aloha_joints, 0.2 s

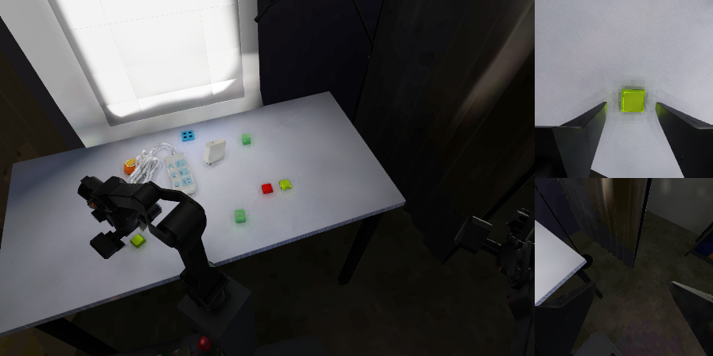R joints 0 70 75 -45 1 0, 352 -253 274, 76 -2 -65, -1 -100 1, 86. L joints 90 89 54 -45 1 5, 2 539 41, 2 17 -98, 100 -7 1, 56. Camera -167 -27 864, 52 35 -78, 55 -83 0
[1.579, 1.547, 0.937, -0.792, 0.022, 0.079, 0.65, -0.005, 1.225, 1.304, -0.788, 0.013, 0.003, 1.00]

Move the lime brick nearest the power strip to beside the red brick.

[1.578, 1.583, 0.901, -0.721, 0.024, 0.088, 0.65, -0.005, 1.225, 1.304, -0.788, 0.013, 0.003, 1.00]
